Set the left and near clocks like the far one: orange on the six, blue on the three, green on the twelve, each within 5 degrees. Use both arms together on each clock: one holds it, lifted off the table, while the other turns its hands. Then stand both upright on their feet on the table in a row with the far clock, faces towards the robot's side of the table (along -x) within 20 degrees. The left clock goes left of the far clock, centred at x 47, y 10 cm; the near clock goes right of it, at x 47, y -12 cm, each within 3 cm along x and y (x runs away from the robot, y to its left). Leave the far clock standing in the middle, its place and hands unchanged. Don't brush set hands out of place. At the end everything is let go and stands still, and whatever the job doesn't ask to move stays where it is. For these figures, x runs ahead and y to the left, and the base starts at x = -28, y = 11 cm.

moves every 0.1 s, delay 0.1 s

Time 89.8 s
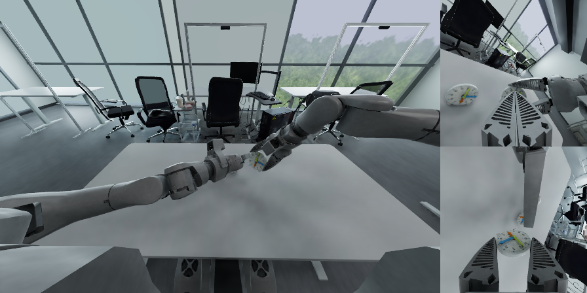C536 R548602362471588537454453575095e633535270 L536591359570531564564433463000e393555281 E500536

L496500496
L492498491
R500503502500497500490 L486497484
R499505505500494500490 L481496478500501500500
R499511511500486500490 L483498481
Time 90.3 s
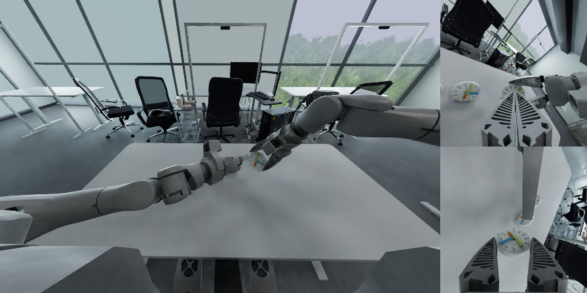C536 R548602363469588536451453573095e632536271 L532589353571531564563432463000e390551278 E500536

R499516515500479500490 L486501487
R500518518499475501490 L492501494
R499519519499473501490 L497500499
R498520520500472500490
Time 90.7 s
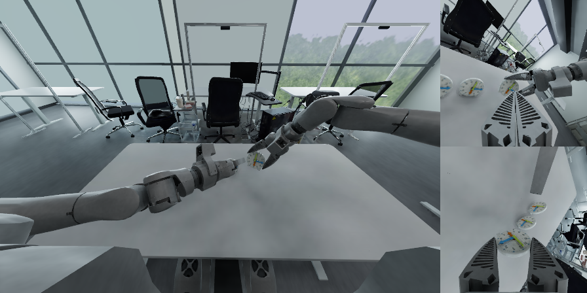C536 R548609370458588524430453553095e627539280 L528589350571531563563432463000e387547274 E500536

R496518520500472500490
R493519518500477501490
R492521515500483501490 Le499502494
R492524509499490501490 Le499503494
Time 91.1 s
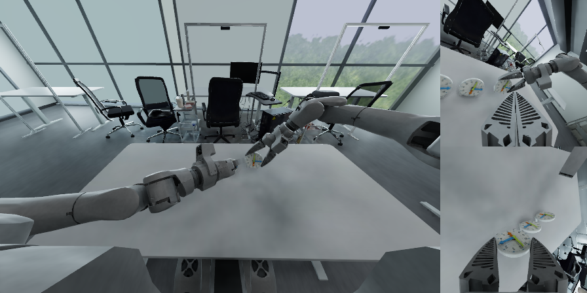C536 R548617378453588510417452528095e616544295 L528587351571530564563432462000e387547274 E500536

R492524506500496500490 L500507496
R495523502 L499502500
R497519500e490512502
R498514500e492510502
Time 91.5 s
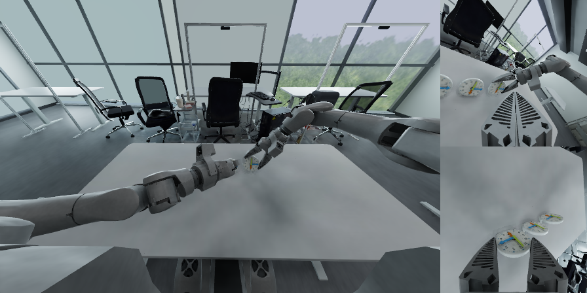C536 R546625381453588509416452525095e610547300 L528589349571531563563432463000e387548273 E500536

R499514496
R499509498
R499507499
R499506499
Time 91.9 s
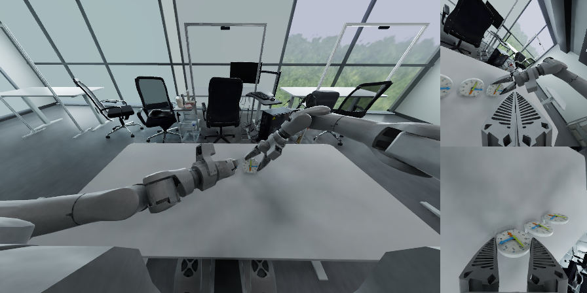C536 R546629380453588508416452525095e608550300 L528589350571531564563432463000e386548273 E500536

R500506499
R500504499 Le499503494
R499502500 Le499503494
L501504497
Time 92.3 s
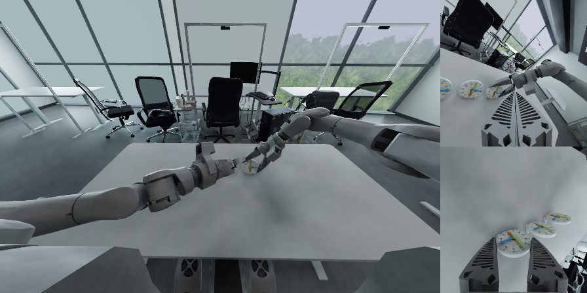C536 R546631380453588508416452525095e608550300 L528589350571531564563432463000e386548272 E500536

hold
L499498502
L499498501
hold
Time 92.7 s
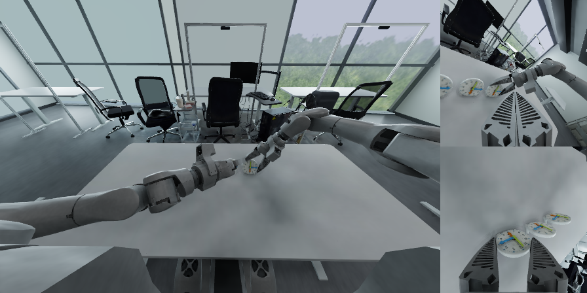C536 R546631380453588508416452525095e608551300 L528589350571531564563432463000e386549272 E500536

hold
hold
hold
R500500500500500500517
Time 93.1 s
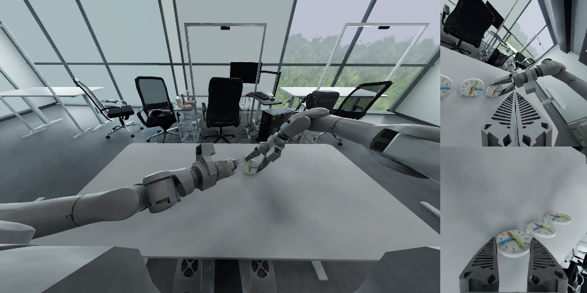C536 R546631380453588508416452525095e608551300 L528589350571531564563432463000e386549272 E500536

R500500500500500500517
R500500500500500500515
hold
hold
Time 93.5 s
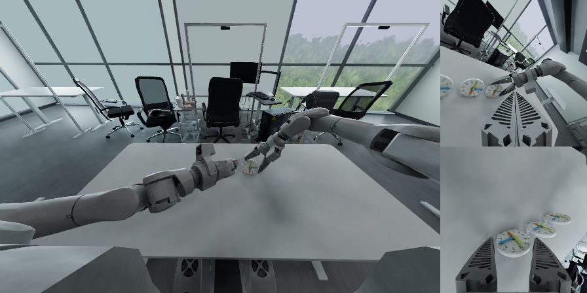C536 R546631380453588508416452525110e608550300 L528589350571531564563432463000e386549272 E500536

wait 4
R502498499
R503495499
R508484497
R512474495
R517466489
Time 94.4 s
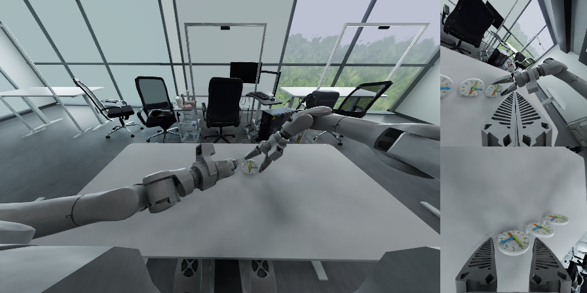C536 R548626378452588508416452525110e611548298 L528589350571531564563432463000e386549272 E500536

R519462484
R518469487
R515478490
R508489494
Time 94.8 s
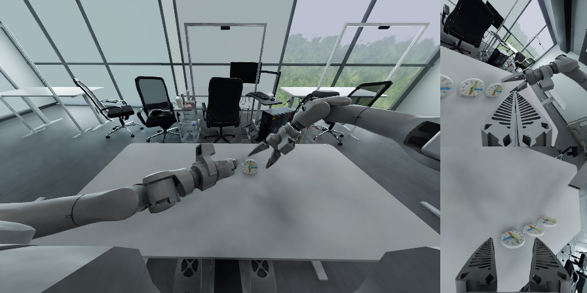C536 R553613373452587508416452524110e618543294 L528589350571531564563432463000e386549272 E500536

R504497498
hold
hold
hold
hold
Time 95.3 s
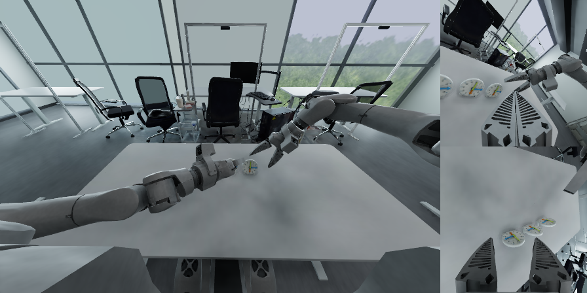C536 R554612372452588508416452525110e619542293 L528589350571531564563432463000e386549272 E500536

hold
hold
hold
hold
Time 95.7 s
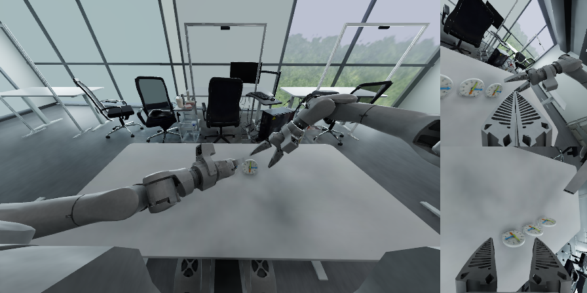C536 R554612372453588508416452525110e619542293 L528589350571531564563432463000e386549272 E500536

hold
hold
hold
hold
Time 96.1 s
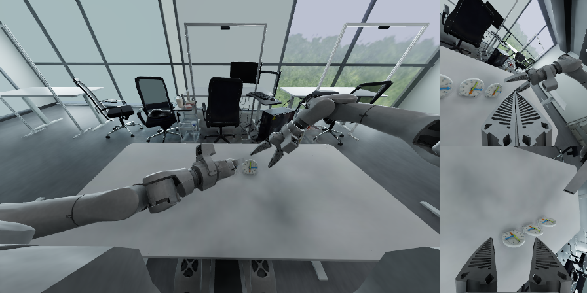C536 R554612372453588508416452525110e619542293 L528589350571531564563432463000e386549272 E500536

hold
hold
hold
hold
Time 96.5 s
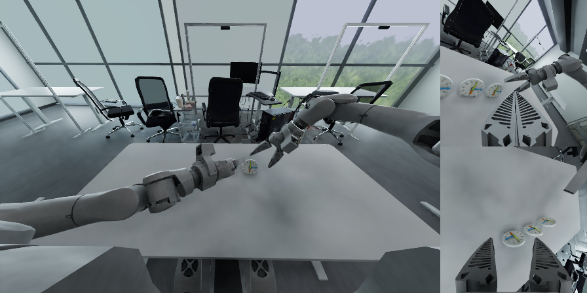C536 R554612372453588508416452525110e619542293 L528589350571531564563432463000e386549272 E500536

done
